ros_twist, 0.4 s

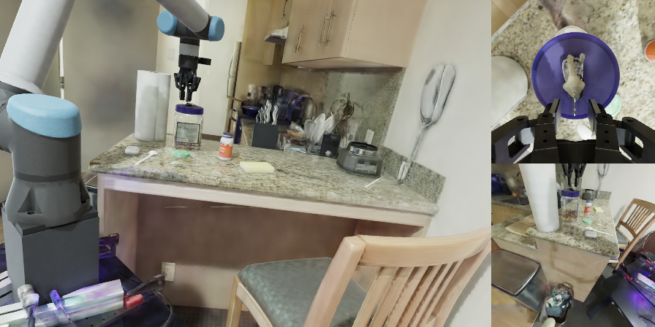R 582 312 214, 1 0 -100, 5 -100 0, 31. Camera -202 -661 346, 75 59 -29, 65 -75 15

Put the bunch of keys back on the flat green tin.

twist: {linear: {x: 0.000, y: 0.000, z: -0.003}, angular: {x: 0.01, y: 0.01, z: 0.00}}
gripper: {position: 0.000}
